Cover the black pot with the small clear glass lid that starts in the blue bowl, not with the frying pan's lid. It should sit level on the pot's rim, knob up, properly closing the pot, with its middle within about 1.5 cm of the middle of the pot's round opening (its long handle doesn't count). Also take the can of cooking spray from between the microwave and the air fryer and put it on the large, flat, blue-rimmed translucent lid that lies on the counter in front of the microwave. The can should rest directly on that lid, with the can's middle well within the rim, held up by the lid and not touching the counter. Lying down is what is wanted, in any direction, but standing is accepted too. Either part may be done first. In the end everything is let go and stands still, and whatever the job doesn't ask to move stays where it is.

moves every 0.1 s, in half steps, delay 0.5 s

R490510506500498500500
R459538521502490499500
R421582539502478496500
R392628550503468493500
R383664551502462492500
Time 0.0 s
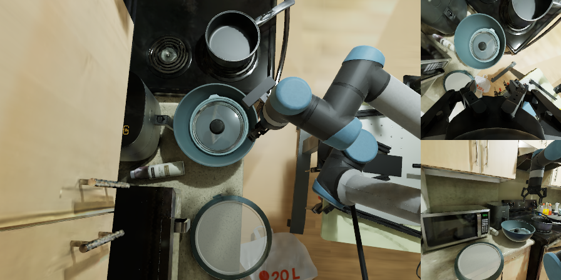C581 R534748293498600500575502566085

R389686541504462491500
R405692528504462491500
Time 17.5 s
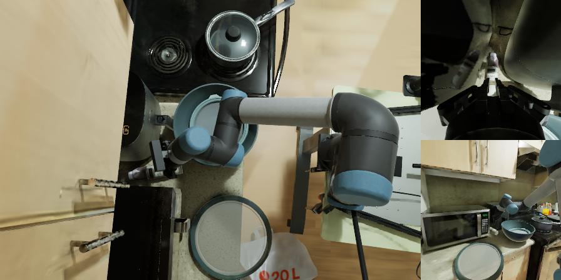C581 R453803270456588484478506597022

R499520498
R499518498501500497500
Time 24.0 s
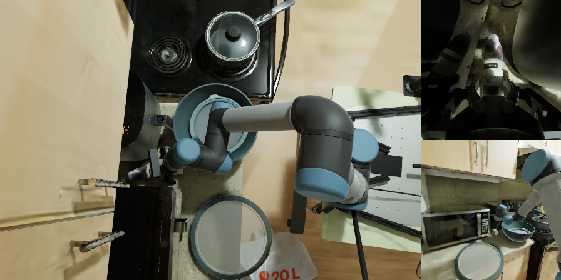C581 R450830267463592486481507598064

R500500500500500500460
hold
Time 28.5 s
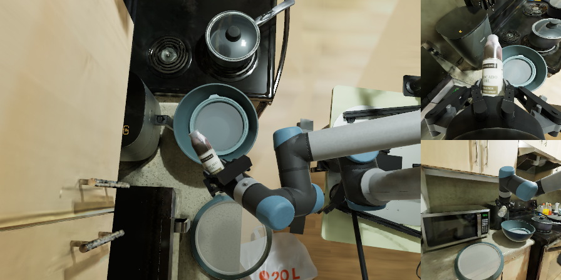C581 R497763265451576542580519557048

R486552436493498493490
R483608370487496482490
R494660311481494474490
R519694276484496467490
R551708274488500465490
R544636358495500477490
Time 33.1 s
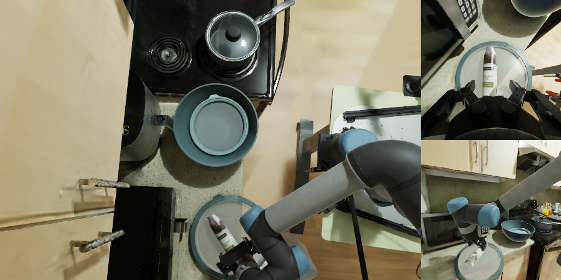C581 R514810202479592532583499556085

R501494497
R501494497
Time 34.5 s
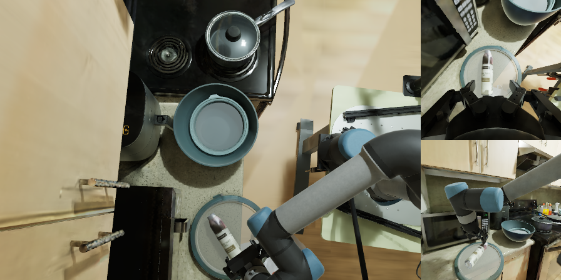C581 R518798202479592532583499556085

hold
hold
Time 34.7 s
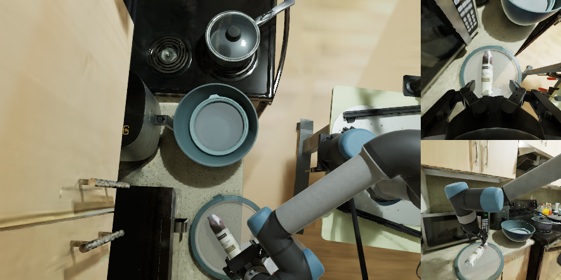C581 R518798202479592532583499556085

hold
hold
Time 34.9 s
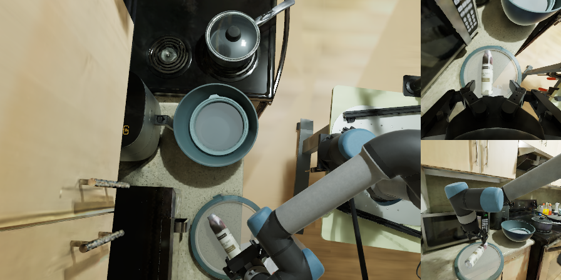C581 R518798202479592532583499556085

done
